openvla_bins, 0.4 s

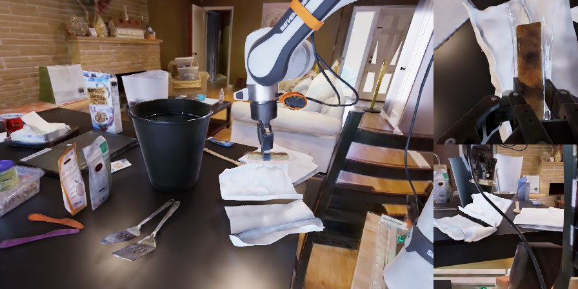R 151 31 712, 11 94 32, -1 32 -95, 29. Camera 481, 3 -91 -41

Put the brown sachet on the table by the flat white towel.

123 113 161 116 148 138 1
